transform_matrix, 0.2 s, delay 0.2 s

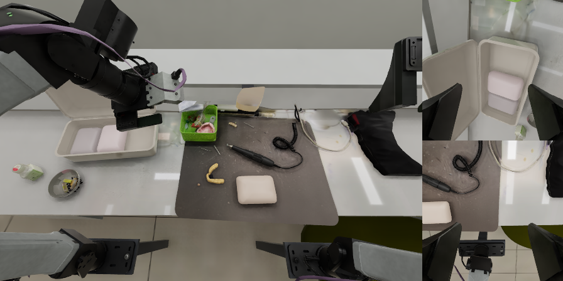R 276 -359 311, 48 -1 -88, 0 -100 1, 87. L 342 189 216, 39 -18 -90, -92 -14 -37, 87. Camera 55 -5 558, 49 2 -87, 2 -100 -1
right matrix: 0.877 0.002 0.481 0.276 0.008 -1.000 -0.012 -0.359 0.481 0.014 -0.876 0.311; gripper: 0.087
left matrix: 0.055 -0.918 0.393 0.342 -0.974 -0.136 -0.181 0.189 0.220 -0.373 -0.902 0.216; gripper: 0.087

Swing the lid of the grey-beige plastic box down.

right matrix: 0.876 0.002 0.482 0.276 0.008 -1.000 -0.012 -0.359 0.482 0.014 -0.876 0.311
left matrix: 0.072 -0.840 0.538 0.404 -0.997 -0.083 0.004 0.309 0.042 -0.537 -0.843 0.241
